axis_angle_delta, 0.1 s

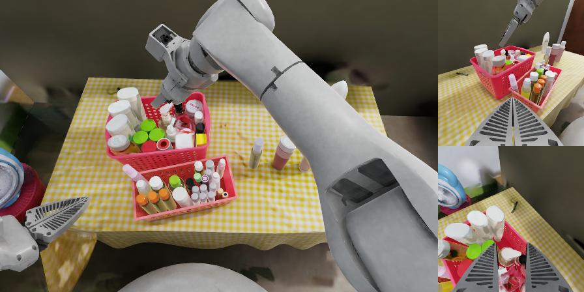R 716 5 199, 37 45 -81, 77 -63 0, 59. L 460 183 162, 62 -58 -53, -68 -73 0, 0. Base. Camera 273 -111 716, 48 -3 -88, -8 -100 -1

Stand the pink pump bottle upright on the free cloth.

right position: 0.2 0.1 -0.1; rotation: 0.10 -0.82 0.56 0.4; gripper: 6.0
left position: 0.0 0.0 0.0
base: 0.0 0.0 0.0
